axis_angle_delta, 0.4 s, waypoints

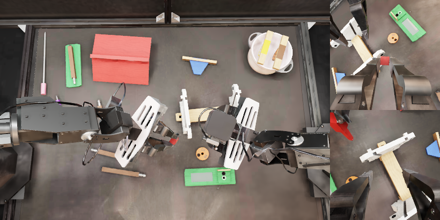R 89 -103 117, 33 53 -78, 93 -32 18, 46. L 50 -8 143, -4 -63 -78, -79 49 -36, 13. Camera 4 -1 705, 20 1 -98, -1 -100 -1

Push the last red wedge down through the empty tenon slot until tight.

right position: 0.0 0.0 -0.1; rotation: -0.81 -0.49 -0.33 0.1; gripper: 4.6
left position: 3.4 1.2 3.9; rotation: 0.13 0.53 0.84 18.2; gripper: 0.0
